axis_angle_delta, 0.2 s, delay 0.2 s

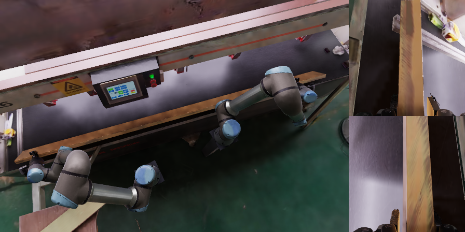R 103 -986 66, 54 -49 -69, -73 14 -67, 36. L 471 926 67, 68 28 -68, 73 -14 67, 36. Camera -119 172 1387, 29 -15 -94, -46 -89 0

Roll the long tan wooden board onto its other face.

right position: 3.4 -0.6 1.4; rotation: 0.21 0.98 0.01 18.7; gripper: 3.6
left position: 3.4 -0.7 1.4; rotation: 0.19 0.98 0.00 18.8; gripper: 3.6
